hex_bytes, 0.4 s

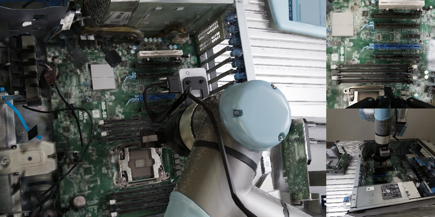R 248 687 73, 1 100 0, 99 -1 13, 0. Camera 745, 33 93 17, 94 -34 0

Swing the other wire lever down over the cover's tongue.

7FD81E839800800800FFF
